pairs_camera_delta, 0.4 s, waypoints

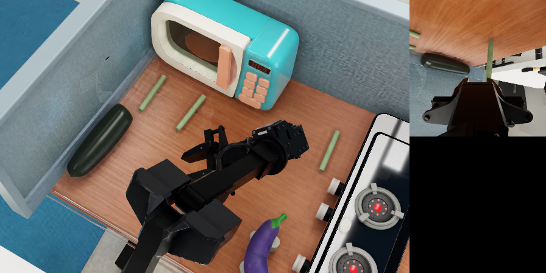R -18 46 853, -85 27 45, 8 91 -40, 27. Camera 857, 0 -49 -87

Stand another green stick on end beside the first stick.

position x=-8 y=-36 z=-2 rotation rx=+8.9 ry=+9.9 rz=-16.3 grip=+1
